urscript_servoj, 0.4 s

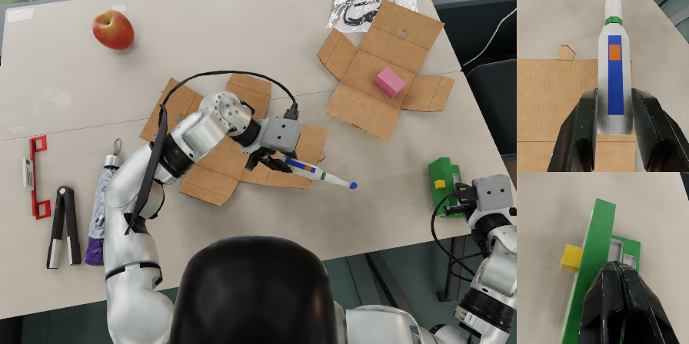R joints 7 -47 -40 -1 13 34 48, 242 -401 69, 79 -3 -61, 13 -97 21, 0. L joints -83 34 -55 15 -30 30 -72, 272 -56 125, -25 -70 -67, -94 34 0, 24. Camera 76 3 671, 31 0 -95, 0 -100 0
servoj([0.1290, -0.8257, -0.6976, -0.0192, 0.2343, 0.5853, 0.8295]) # right
rq_move(255) # right
servoj([-1.4428, 0.5858, -0.9549, 0.2557, -0.5241, 0.5198, -1.2599]) # left
rq_move(181) # left

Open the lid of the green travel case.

servoj([0.1486, -0.7925, -0.6996, -0.1200, 0.2463, 0.6543, 0.7982]) # right
rq_move(226) # left
